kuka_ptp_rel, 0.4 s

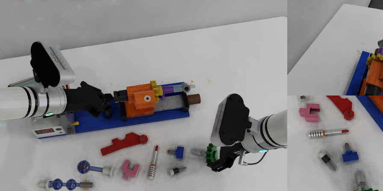R joints 80 80 -29 91 134 7 147, 310 -150 47, 16 29 -95, 89 -45 1, 61. L joints -41 -96 -68 -45 77 -54 77, 457 87 110, 27 -68 -68, -91 -41 4, 0. Camera 110 55 785, 45 -7 -89, -15 -99 0

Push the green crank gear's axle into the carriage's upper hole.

R: PTP_REL {A1 -0.68, A2 1.86, A3 0.21, A4 -2.16, A5 0.13, A6 -0.22, A7 0.18}
R: GRIP(61.9)
